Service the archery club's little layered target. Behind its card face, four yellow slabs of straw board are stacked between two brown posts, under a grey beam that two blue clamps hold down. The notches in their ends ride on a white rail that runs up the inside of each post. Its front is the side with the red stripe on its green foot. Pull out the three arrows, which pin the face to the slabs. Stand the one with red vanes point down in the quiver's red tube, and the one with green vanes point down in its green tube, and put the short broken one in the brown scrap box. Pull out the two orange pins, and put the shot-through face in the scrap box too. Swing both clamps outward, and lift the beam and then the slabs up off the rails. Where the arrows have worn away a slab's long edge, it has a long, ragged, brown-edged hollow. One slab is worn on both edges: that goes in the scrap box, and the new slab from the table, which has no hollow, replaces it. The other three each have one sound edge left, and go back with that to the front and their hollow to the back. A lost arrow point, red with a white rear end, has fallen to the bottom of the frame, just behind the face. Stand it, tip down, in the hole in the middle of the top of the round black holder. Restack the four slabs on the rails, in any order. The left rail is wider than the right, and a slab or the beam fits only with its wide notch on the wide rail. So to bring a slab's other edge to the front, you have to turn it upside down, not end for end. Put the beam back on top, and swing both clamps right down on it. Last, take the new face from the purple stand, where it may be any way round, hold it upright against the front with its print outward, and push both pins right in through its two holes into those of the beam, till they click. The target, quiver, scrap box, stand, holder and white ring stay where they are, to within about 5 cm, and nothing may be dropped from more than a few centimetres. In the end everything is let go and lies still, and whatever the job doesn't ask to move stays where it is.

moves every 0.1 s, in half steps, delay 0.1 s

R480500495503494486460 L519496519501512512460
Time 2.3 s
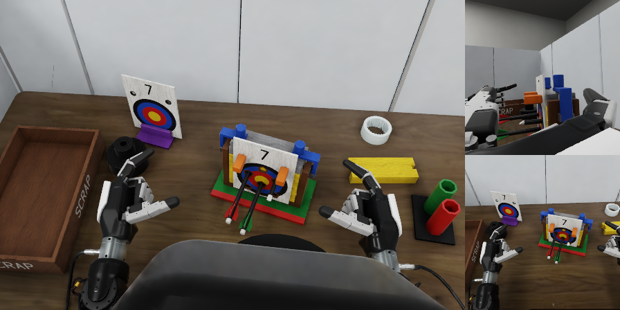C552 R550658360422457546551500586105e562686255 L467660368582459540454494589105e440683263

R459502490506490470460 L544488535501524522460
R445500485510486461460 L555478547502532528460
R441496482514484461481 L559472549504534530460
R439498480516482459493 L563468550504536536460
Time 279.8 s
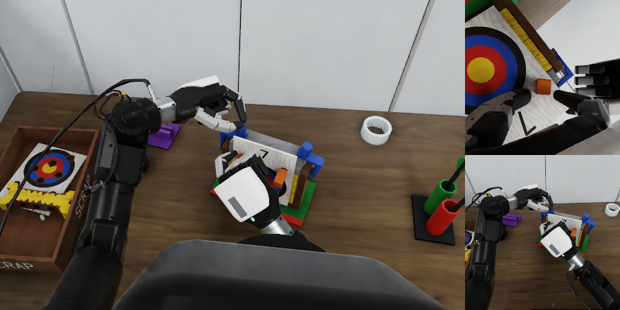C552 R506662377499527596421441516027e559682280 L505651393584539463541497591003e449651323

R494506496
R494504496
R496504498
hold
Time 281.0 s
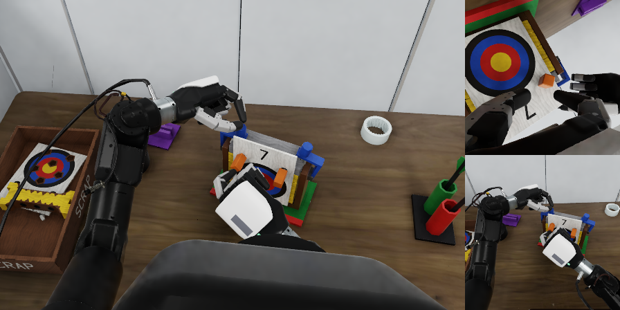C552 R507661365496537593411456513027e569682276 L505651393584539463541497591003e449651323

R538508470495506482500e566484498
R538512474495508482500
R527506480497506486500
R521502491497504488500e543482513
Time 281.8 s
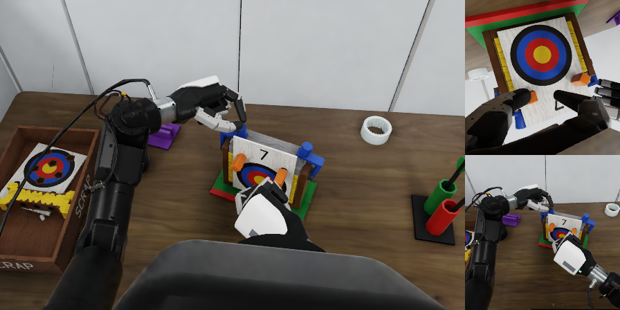C552 R518664359510542590406474522027e585677278 L505651393584539463541497591003e449651323

R514502505499504490500e534472530
R514498507501504490500
R506494504
R502496502
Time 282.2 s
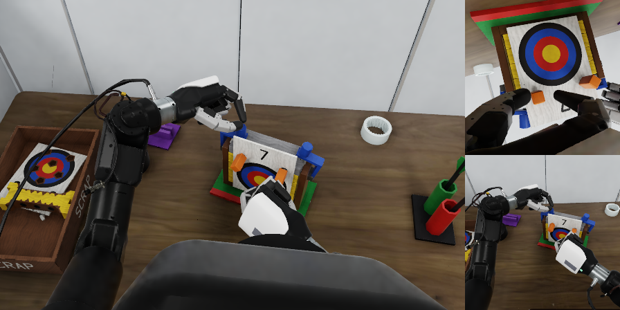C552 R520664360514542589405479525027e590673281 L505651393584539463541497591003e449651323

Re511490511
Re511490511
R500496502
R500496502
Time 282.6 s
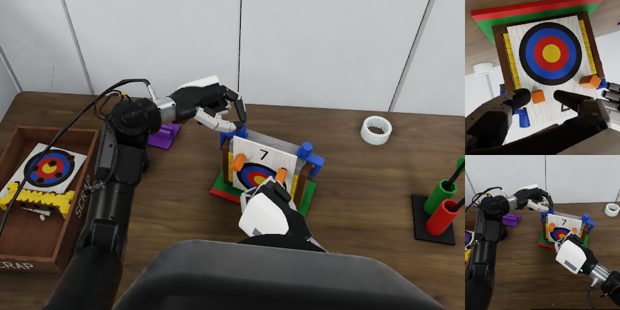C552 R520664360514542589405480525028e591672282 L505651393584539463541497591003e449651323

hold
hold
hold
hold
hold
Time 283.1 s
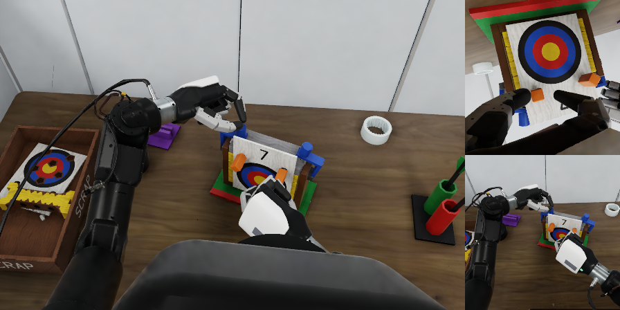C552 R520664360514542590405479524028e591672283 L505651393584539463541497591003e449651323

R502500500500500500475
R502500500500500500475
R500500500500500500490
R500500500500500500506
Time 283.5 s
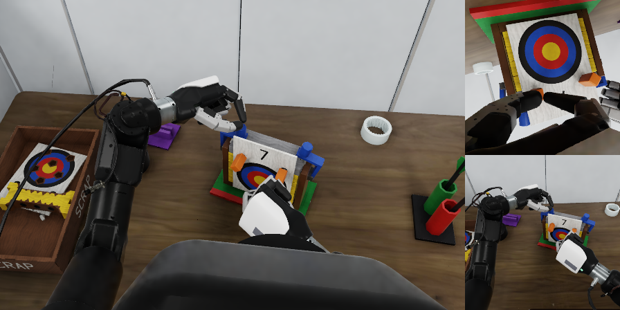C552 R520664360514542590405479524002e591672283 L505651393584539463541497591003e449651323

R500500500500500500505
hold
hold
R502500506
R505500512
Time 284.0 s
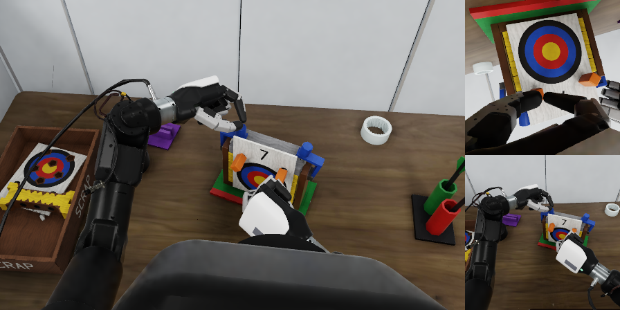C552 R520664360514542590405479524002e591672283 L505651393584539463541497591003e449651323

R505500510
R505500512e515482519
R507498514e517480521
R507500512
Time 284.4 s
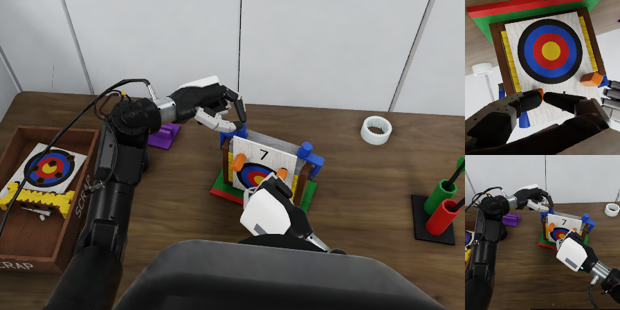C552 R521664362514542590405479524002e592671284 L505651393584539463541497591003e449651323

R507502512
R505502512
R505502512
R502500506
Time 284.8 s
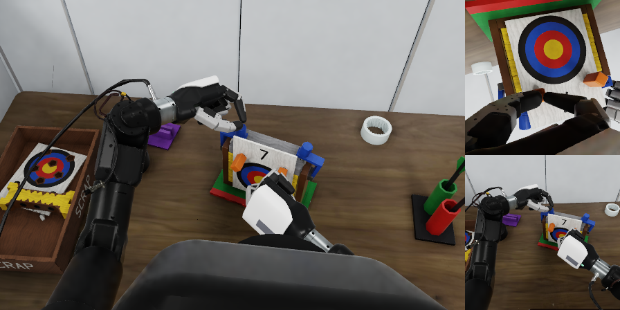C552 R522664363514542590405479525002e594669286 L505651393584539463541497591003e449651323

R504500504e506492508
R504500504e506492508
R504500504
R504500504
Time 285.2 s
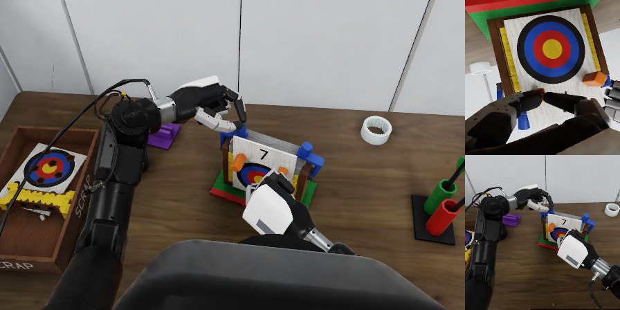C552 R522664364513542590405479524002e595668287 L505651393584539463541497591003e449651323

R502502504
R502502504
R502502504
hold
R493500478498502500500
R483500457
R489490459482502507500
R492482470469500514500
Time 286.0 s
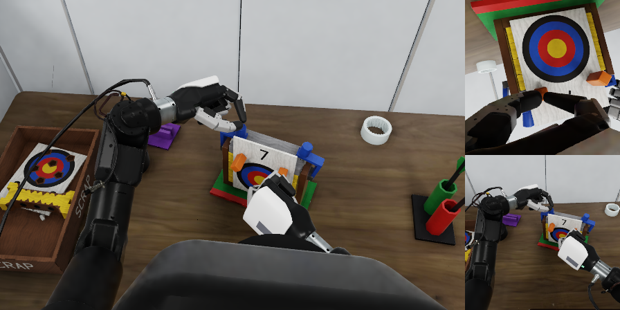C552 R522664361516545588406480528002e595668287 L505651393584539463541497591003e449651323

R514460493469506514500e515462549
R522444507473508512500e522446565
R535438516471510510500
R542436524466512508500
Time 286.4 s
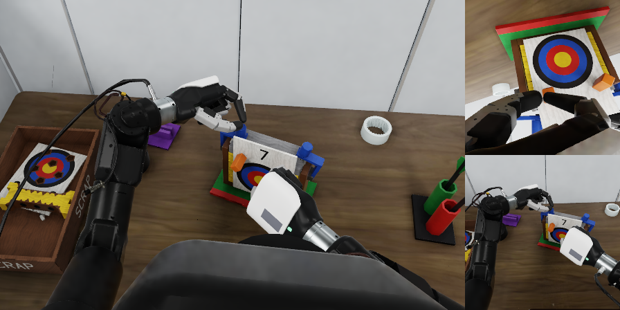C552 R524661358515569571409481537002e596662294 L505651393584539463541497591003e449651323

R548430531464516506500
R550424539462516506500e529386580
R543428547462516508500e528380572
R543436555466516506500
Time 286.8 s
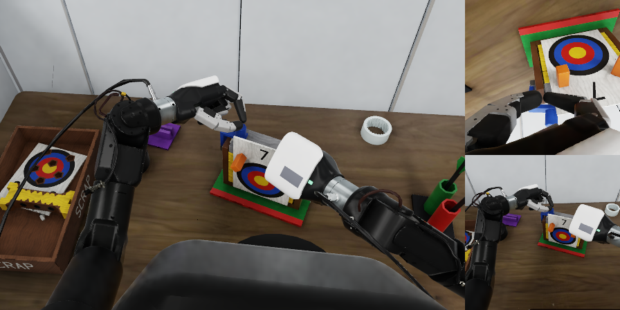C552 R532653361515589544414490550002e600647307 L505651393584539463541497591003e449651323

R531450554468512508500
R523464551469510510500
R519480549471508512500e508428526
R517490547471506514500e507434522
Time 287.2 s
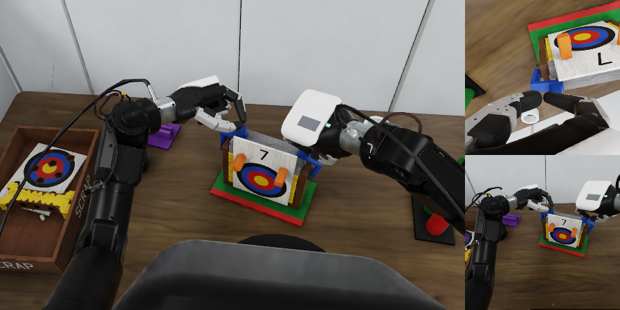C552 R537645370510598519418498557002e601632315 L505651393584539463541497591003e449651323

R514494533484506507500
R509496517
R496500500
R494502496
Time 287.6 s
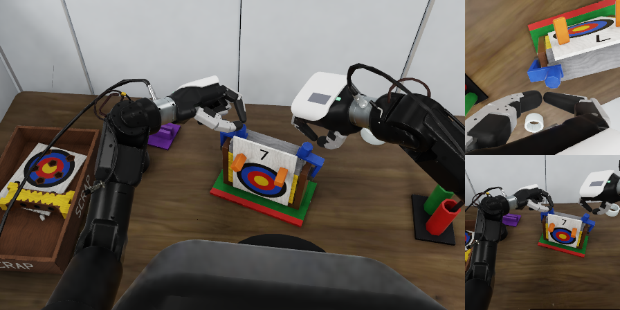C552 R540644376506599508421500561002e602625317 L505651393584539463541497591003e449651323

R492500496
R492500496
R494500498
R496500498
hold
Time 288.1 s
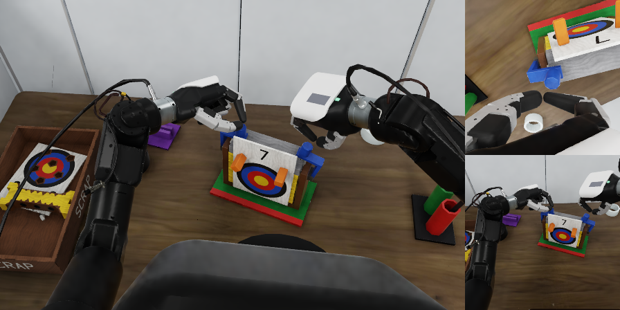C552 R540644375506599508421500561002e602625317 L505651393584539463541497591003e449651323

hold
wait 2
R498510502
R496520502498498500500
R496526502
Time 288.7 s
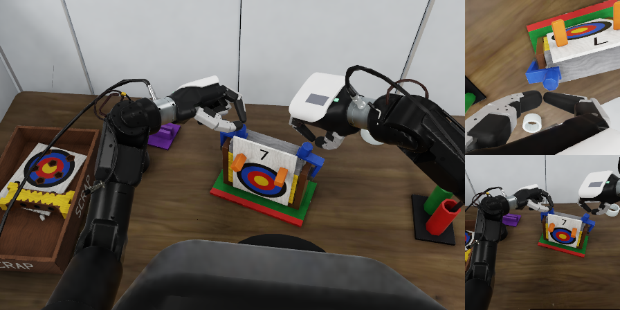C552 R539644375506599509420499560002e602625317 L505651393584539463541497591003e449651323

R498530504e504498498
R493522508e500492502
R491514509
R496506508
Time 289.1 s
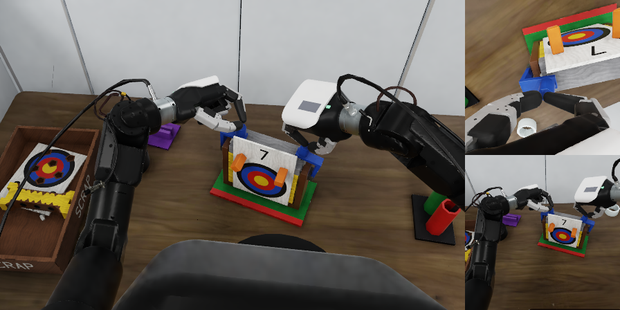C552 R537648376505599509419499558002e602626317 L505651393584539463541497591003e449651323

R494506506
R493508508
R494508506
R494506506
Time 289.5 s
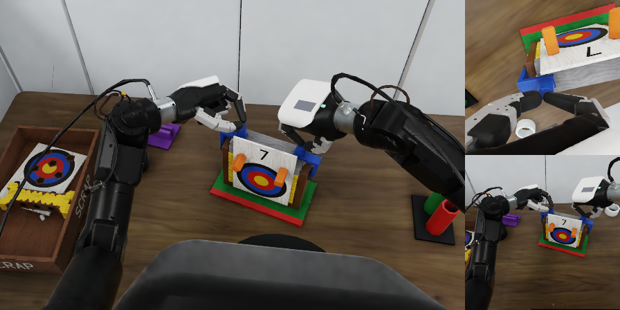C552 R535649377506599508419500558002e600626318 L505651393584539463541497591003e449651323

R494506506
R494506506
R498504506
R502502504
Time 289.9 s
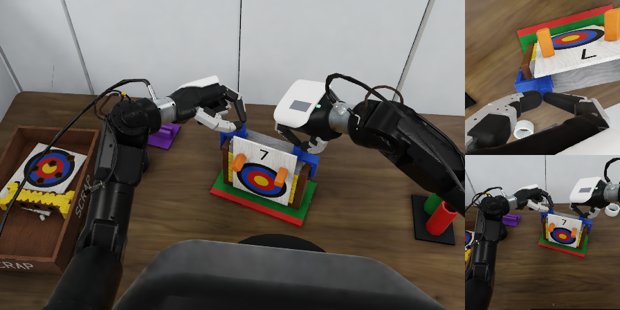C552 R534650377506599508419500559002e599626319 L505651393584539463541497591003e449651323

R502502504
R502504502
R502502502
R504502502
R502502502
